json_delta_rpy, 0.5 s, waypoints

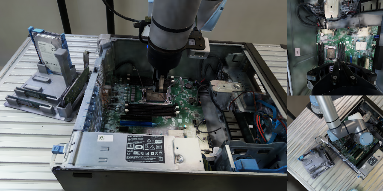R 369 -40 107, -21 1 -98, 98 -4 -21, 3. Camera 762 -104 473, -70 5 -71, 2 100 6

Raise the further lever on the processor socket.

{"arm": {"position": {"x": 2.1, "y": 20.5, "z": 7.9}, "rotation": {"roll": 0.2, "pitch": 0.1, "yaw": 0.0}, "grip": 0.00}}
